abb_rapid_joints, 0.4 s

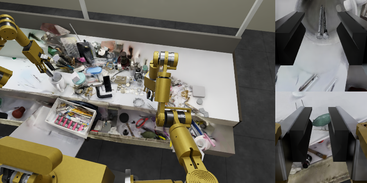R joints -32 94 99 -65 -12 122 29, 519 -212 60, 1 1 -100, -36 -93 -1, 16. L joints 2 54 -35 -73 -81 115 29, 510 398 146, 3 -15 -99, -98 -19 0, 33. Camera -43 -263 1099, 49 11 -87, 23 -97 0
T_ROB_R: MoveAbsJ [-32.3,93.9,98.7,-65.2,-12.1,121.8,28.6], vmax, fine, tool0;
T_ROB_R: g_MoveTo 16.3;
T_ROB_L: MoveAbsJ [1.8,53.8,-34.7,-72.7,-81.4,115.0,29.3], vmax, fine, tool0;
T_ROB_L: g_MoveTo 32.8;

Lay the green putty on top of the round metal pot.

T_ROB_R: MoveAbsJ [-30.5,80.4,93.2,-64.0,1.4,123.1,12.4], vmax, fine, tool0;
T_ROB_R: g_MoveTo 0.2;
T_ROB_L: g_MoveTo 34.3;
